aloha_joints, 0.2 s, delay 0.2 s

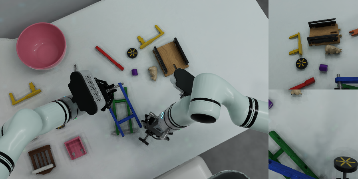R joints 21 117 -124 -97 31 83 109, 236 -51 45, 7 28 -96, -86 -46 -19, 5. L joints -55 -95 157 53 46 28 -83, 387 -7 81, 15 -65 -75, -98 1 -21, 8. Camera 171 35 949, 21 -11 -97, -47 -88 0
[-0.959, -1.661, 2.735, 0.931, 0.803, 0.492, -1.444, 0.12, 0.359, 2.047, -2.160, -1.689, 0.546, 1.449, 1.905, 0.07]

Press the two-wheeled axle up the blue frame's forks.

[-0.959, -1.661, 2.735, 0.931, 0.803, 0.492, -1.444, 0.00, 0.273, 2.154, -2.330, -1.738, 0.308, 1.419, 2.312, 0.00]
